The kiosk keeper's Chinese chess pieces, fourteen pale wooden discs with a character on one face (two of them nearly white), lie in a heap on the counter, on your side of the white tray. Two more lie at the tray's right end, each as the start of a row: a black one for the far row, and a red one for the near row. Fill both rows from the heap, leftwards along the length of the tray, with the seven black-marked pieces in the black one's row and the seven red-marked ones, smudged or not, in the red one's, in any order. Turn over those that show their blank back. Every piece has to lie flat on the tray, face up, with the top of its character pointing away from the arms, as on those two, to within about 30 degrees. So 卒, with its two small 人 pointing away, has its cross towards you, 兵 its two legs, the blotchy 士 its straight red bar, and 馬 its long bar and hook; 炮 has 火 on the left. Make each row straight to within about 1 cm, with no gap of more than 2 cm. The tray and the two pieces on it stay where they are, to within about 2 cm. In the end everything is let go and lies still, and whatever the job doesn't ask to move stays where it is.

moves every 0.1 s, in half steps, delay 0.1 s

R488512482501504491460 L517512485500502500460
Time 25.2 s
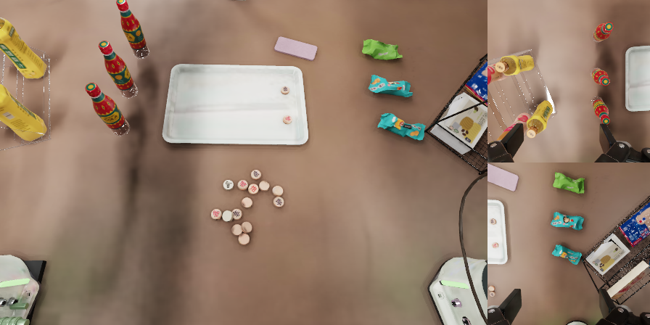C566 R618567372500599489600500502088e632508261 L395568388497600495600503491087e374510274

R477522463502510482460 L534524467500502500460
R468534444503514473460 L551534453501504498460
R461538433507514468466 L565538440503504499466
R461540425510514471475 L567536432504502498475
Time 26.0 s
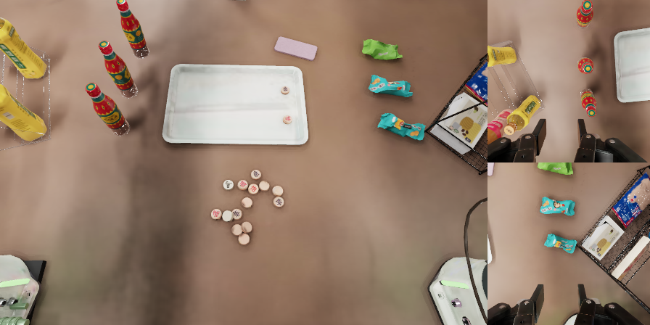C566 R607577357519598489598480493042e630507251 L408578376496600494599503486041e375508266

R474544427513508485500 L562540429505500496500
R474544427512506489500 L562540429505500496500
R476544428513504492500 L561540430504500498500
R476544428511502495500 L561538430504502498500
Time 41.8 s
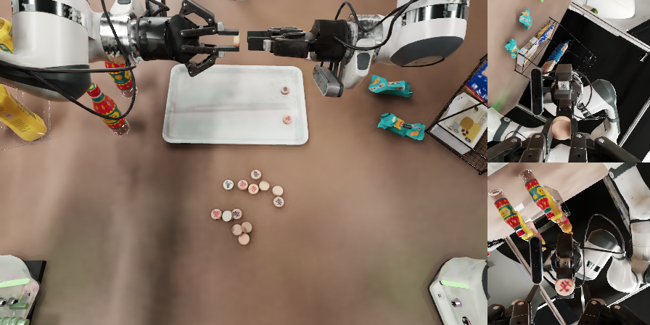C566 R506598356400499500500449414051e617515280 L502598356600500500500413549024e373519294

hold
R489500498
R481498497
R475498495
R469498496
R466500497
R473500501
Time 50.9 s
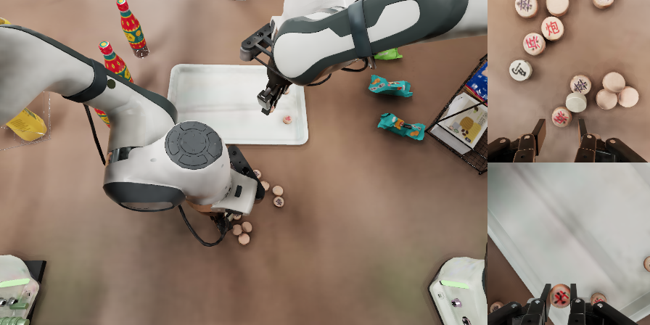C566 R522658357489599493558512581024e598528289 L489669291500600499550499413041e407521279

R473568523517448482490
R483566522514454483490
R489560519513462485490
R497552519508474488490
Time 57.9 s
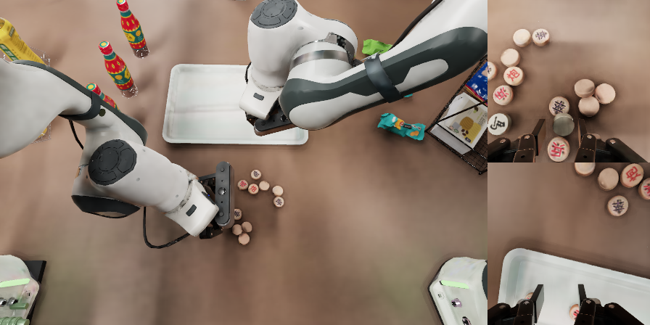C566 R529662346514599507402515485042e607528295 L496673291541591500499500400041e413525280

R588448434514532497500 L504506498
R585444434511532502500
R582444435508532506500
R583442438506530509500 L499496502500498500460
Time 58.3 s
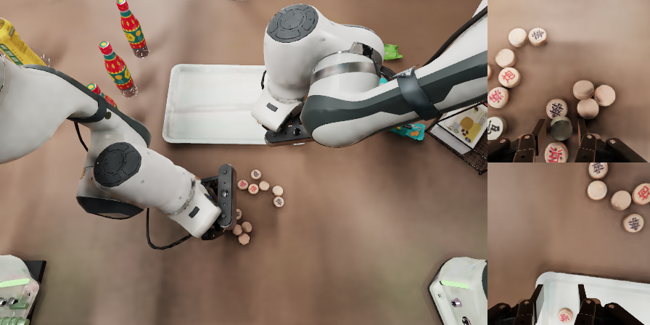C566 R539656337518598508402518501042e610519284 L497674291541591500499500400041e415526280

R585442442507528512500 L498498499500498500460
R586442444505528513500 L498498499500498500460
R587440445504526515500 L498496499500500500471
R586440447503522517500 L497498498500500500473
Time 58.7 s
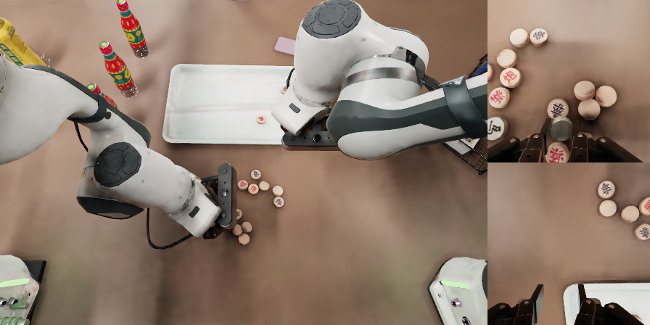C566 R547650330516599506402515513042e615513272 L497674291541591500499500400026e415526280

R586438452502520518500 L497498498500500500473
R587438457501518520500 L489486498500500500473
R586438462502518523500 L481474497
R579442469502514523500 L460456499503496509490
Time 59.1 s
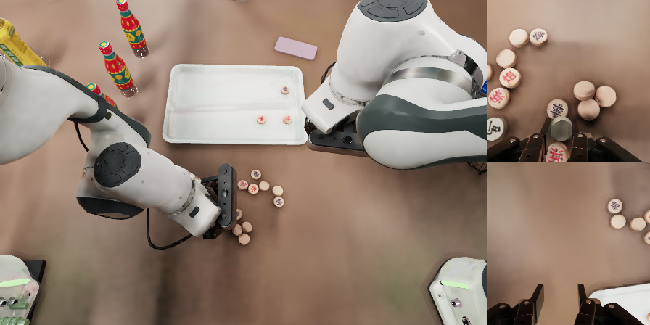C566 R558642322509600500404508525042e621508252 L497674291541591500499500400026e414525279

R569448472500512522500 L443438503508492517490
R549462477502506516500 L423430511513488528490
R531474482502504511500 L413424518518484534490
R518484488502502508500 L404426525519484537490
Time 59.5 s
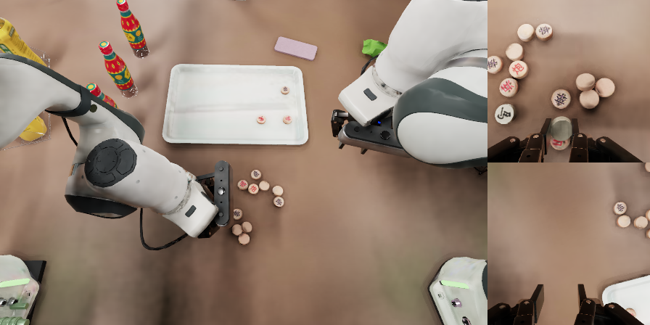C566 R565637320503600500405503530042e625507241 L492668292535594504502503400026e408520275

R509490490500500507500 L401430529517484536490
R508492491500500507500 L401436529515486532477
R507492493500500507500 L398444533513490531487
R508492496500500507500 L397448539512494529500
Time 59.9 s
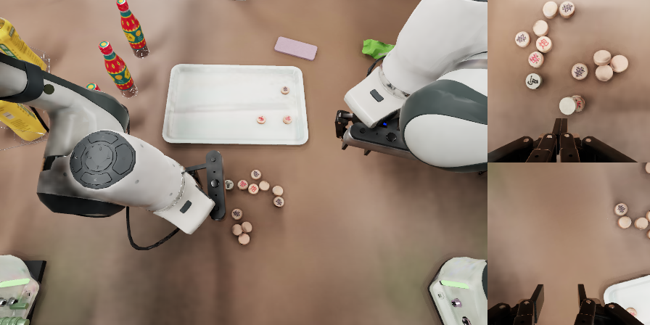C566 R566636318501600500405501530042e627507238 L480659296517597514510512401000e396512266

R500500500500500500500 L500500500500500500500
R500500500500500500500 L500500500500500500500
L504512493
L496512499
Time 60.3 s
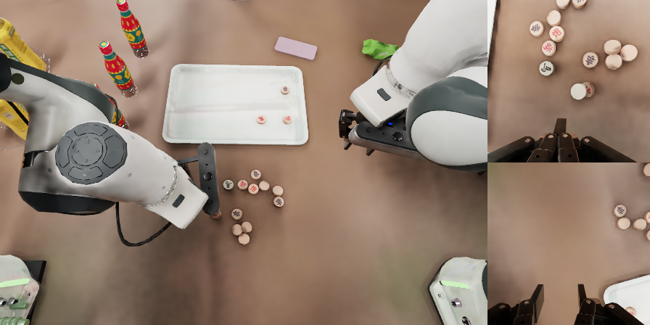C566 R567636318500600500405500530042e627507236 L478656298516598516511514402000e392510263

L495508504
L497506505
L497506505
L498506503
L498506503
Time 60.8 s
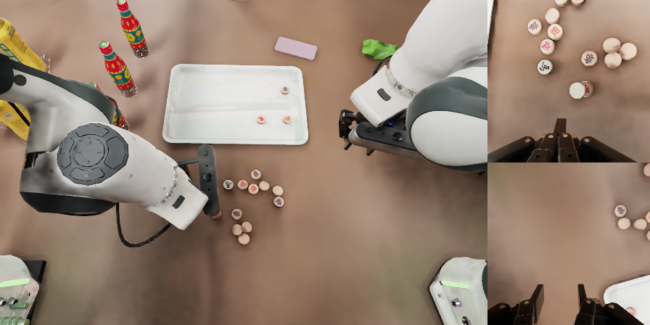C566 R567636318500600500405500530042e627507236 L477656298515598515511514402000e392510263

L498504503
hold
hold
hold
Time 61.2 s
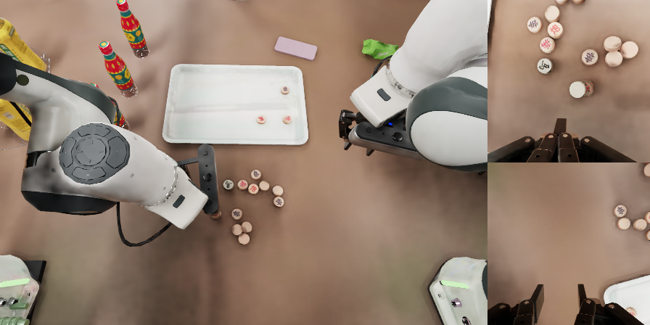C566 R567636318500600500405500530042e627507236 L477657298515598515511514402000e393511264

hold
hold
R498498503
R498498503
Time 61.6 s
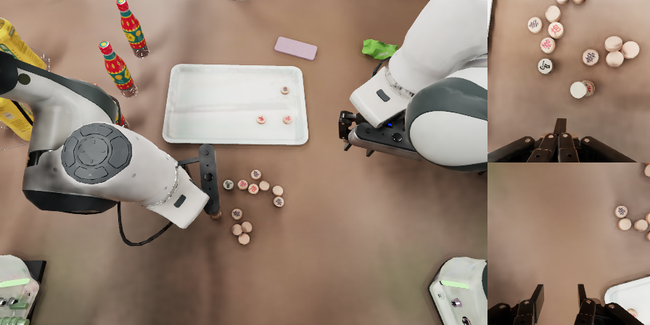C566 R567636318500600499405500530042e627507237 L477657298514598515511514402000e393511264

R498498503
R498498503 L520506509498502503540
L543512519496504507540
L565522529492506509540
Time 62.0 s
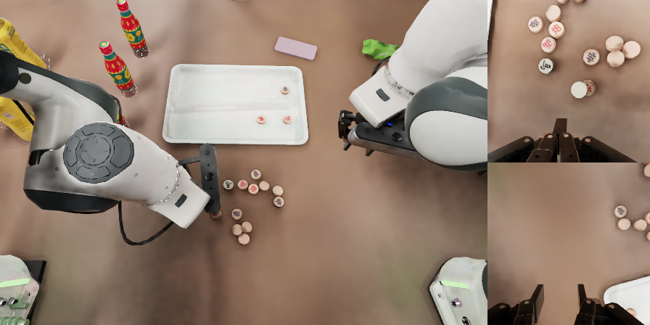C566 R567636318500600499405500530042e627507237 L478657299513598516511514402006e394511265

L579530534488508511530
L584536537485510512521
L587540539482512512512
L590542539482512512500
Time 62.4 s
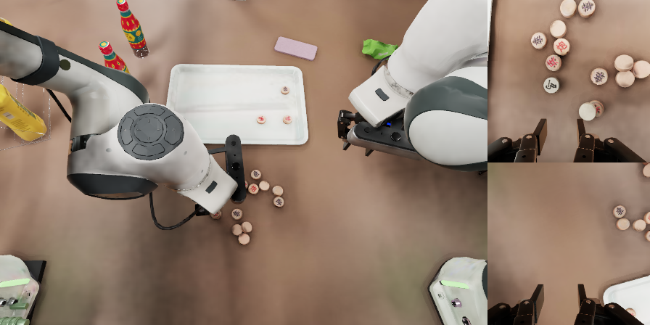C566 R566636318500600499405500530042e627507237 L487659304508599512509512401040e401515271

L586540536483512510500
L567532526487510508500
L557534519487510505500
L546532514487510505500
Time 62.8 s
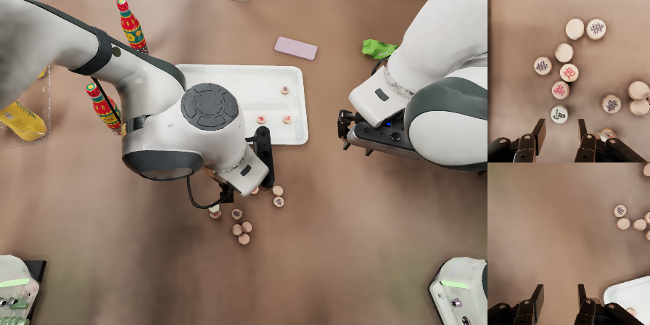C566 R567636318500600500405500530042e627507237 L499664309502600507505506400041e410523279

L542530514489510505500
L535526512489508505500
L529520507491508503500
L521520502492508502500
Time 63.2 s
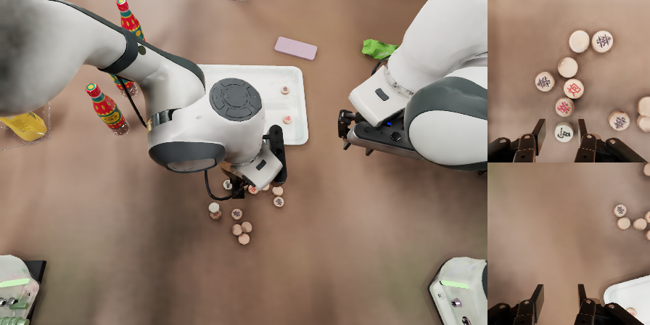C566 R567636318500600500405500530042e627507237 L503668312500600504503504400041e414527283

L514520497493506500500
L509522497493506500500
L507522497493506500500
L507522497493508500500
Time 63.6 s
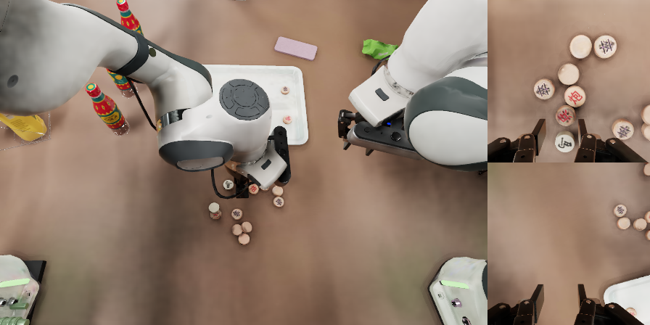C566 R567636318500600500405500530042e627507237 L504670312499600503503503400041e416530285

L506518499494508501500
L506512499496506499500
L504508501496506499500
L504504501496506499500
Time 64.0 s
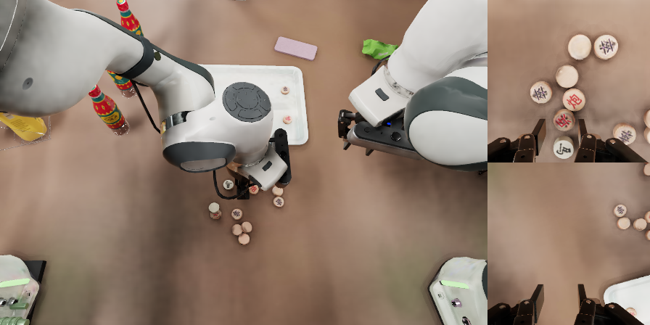C566 R567636318500600500405500530042e627507237 L505672312499600501503501400041e417531286

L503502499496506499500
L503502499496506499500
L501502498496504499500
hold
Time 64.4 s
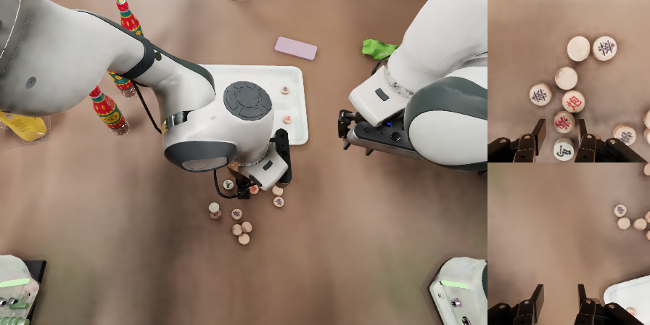C566 R567636318500600500405500530042e627507237 L505673312499600500501500400041e418532286

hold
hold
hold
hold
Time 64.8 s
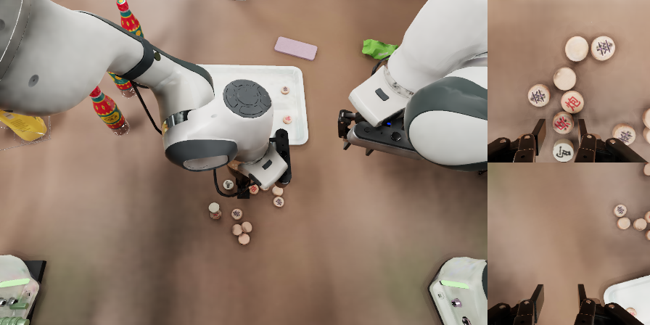C566 R567636318500600500405500530042e627507237 L505673312499600499500499400041e418532287

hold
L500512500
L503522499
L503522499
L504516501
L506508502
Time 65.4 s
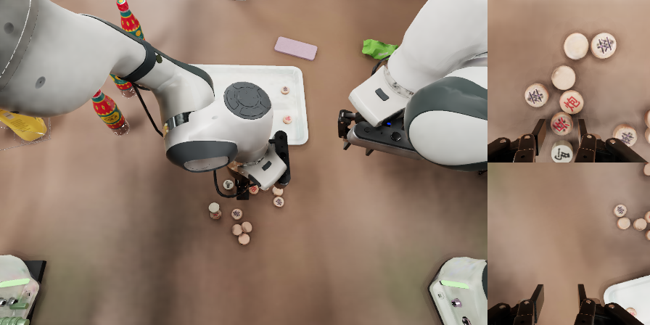C566 R567636318500600500405500530042e627507237 L505675311498600498500498400041e418533287

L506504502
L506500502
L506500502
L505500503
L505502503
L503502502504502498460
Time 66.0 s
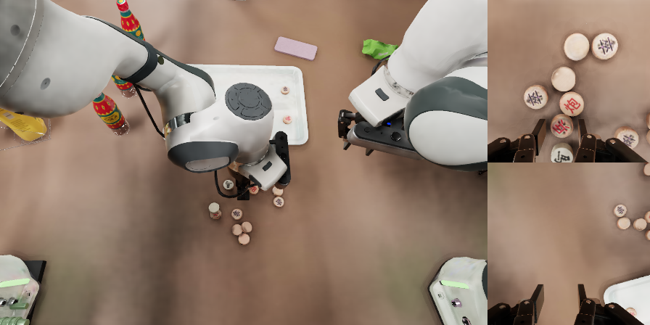C566 R567636318500600500405500530042e627507237 L505675311498600498500498400041e419533287

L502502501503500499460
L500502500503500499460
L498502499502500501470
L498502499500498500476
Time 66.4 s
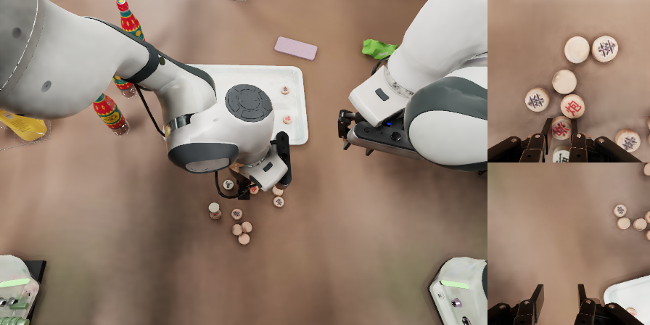C566 R567636318500600500405500530042e627507237 L506675312499600500499500400024e419533287

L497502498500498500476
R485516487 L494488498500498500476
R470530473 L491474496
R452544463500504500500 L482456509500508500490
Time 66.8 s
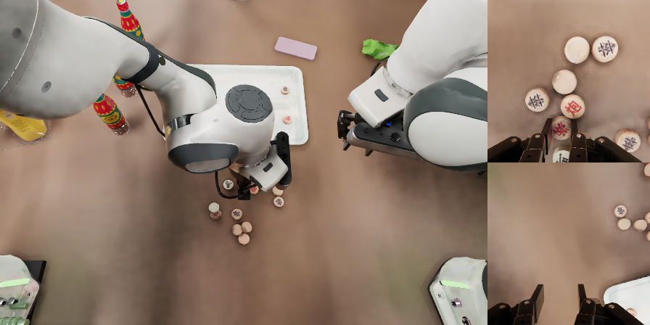C566 R566637317501600499405501530042e626507238 L506675312499600500499500400024e419533287

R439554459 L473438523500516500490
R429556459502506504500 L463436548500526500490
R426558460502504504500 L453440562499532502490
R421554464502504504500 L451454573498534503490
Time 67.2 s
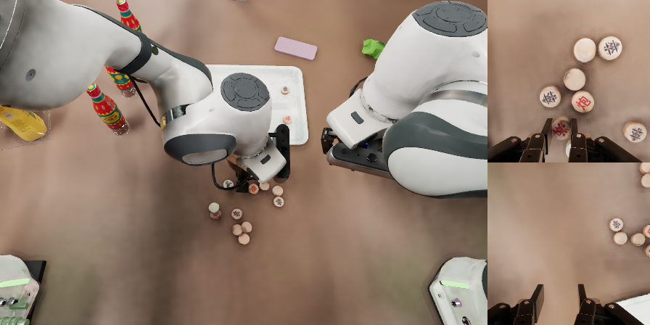C566 R558644310502600499405502531042e623507243 L505670318501600502492502400016e416531288

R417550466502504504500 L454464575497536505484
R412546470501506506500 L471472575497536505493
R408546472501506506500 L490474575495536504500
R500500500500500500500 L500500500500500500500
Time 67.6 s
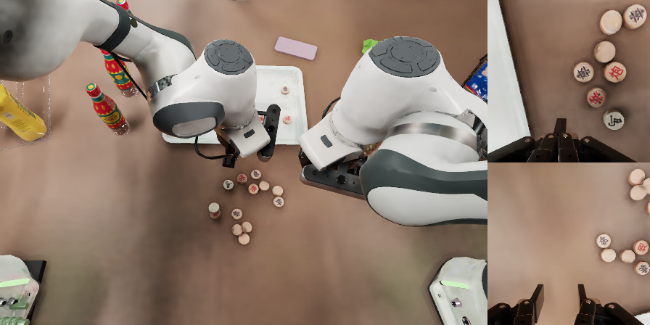C566 R547650305502600500405502533042e619508250 L500666331501600502477502403000e412530291

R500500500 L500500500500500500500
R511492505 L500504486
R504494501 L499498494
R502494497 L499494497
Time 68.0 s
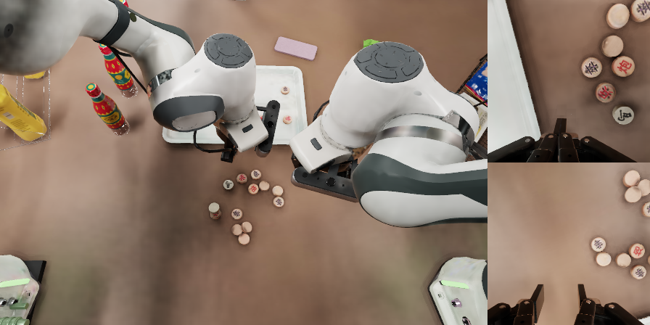C566 R547650306503600500406503533042e618508253 L500667331500600503477503403000e412531292

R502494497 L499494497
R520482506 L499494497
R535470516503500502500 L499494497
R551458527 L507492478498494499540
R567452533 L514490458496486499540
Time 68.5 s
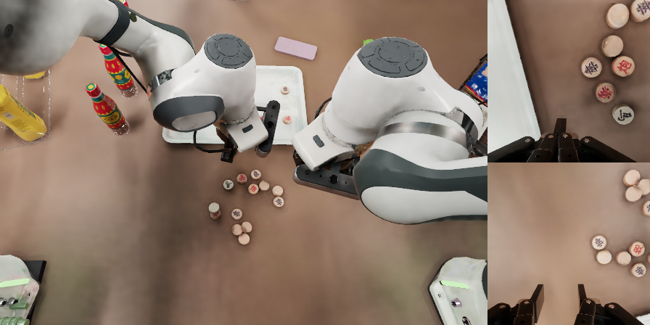C566 R549648308502600500405502533042e620508250 L500667331501600503477503403002e412531291

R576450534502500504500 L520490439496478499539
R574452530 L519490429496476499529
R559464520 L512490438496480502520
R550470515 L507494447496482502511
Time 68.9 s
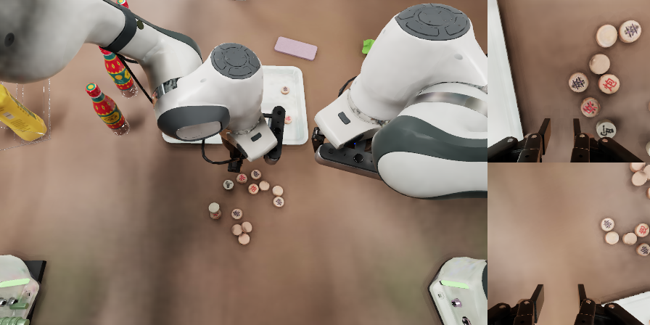C566 R557642313502600500406502533042e623507244 L504667324501600502486502401034e413531290

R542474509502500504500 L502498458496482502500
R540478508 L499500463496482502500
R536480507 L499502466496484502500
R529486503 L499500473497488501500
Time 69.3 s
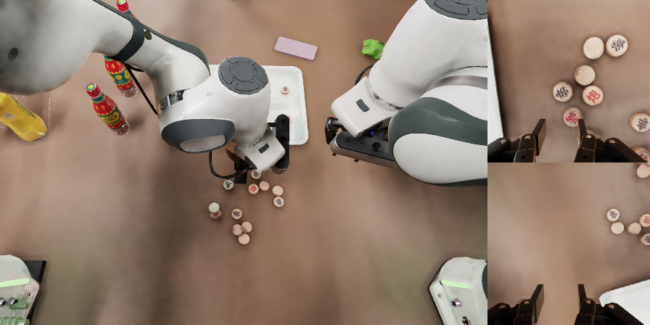C566 R562638316502600501405501533042e625507239 L506668318501600501494501400041e415531288

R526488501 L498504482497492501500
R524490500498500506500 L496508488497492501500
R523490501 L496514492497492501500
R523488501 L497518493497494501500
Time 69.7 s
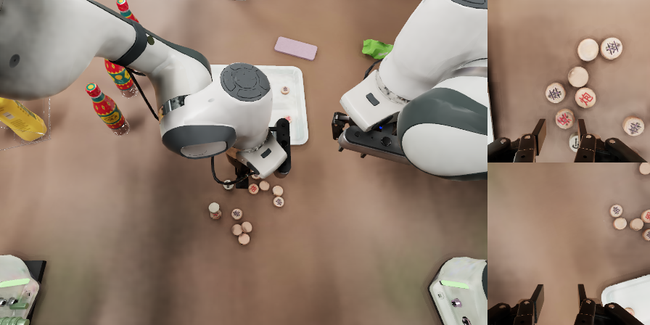C566 R565636318501600501405501532042e626507237 L505668316500600500497500400041e415531288

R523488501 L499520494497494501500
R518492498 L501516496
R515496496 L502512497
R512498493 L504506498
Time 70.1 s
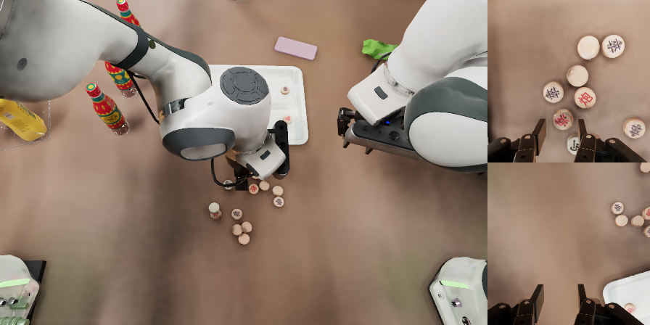C566 R566635319501600501405500532042e627508235 L505671316500600500498500400041e416531288

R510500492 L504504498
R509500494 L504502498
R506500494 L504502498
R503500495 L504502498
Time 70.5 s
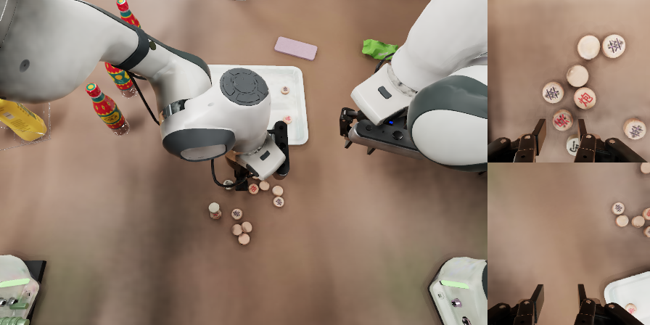C566 R567635318500600500405500533042e627508235 L505671316500600500499500400041e416532288

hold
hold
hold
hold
